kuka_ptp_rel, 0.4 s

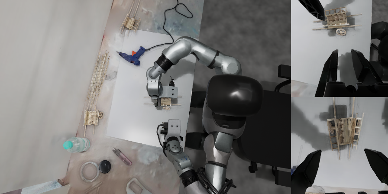R joints -112 -35 101 16 8 -44 71, 235 -36 94, -17 -8 -98, -13 99 -6, 81. L joints -25 106 -35 -50 -60 16 -23, 158 83 102, 13 -68 -72, -98 -18 -1, 25. Camera 249 185 978, 5 -22 -97, -98 -22 0

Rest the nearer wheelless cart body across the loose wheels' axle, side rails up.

R: PTP_REL {A1 -3.23, A2 -1.35, A3 -0.54, A4 0.43, A5 5.19, A6 -1.70, A7 4.13}
R: GRIP(81.8)
L: GRIP(25.9)
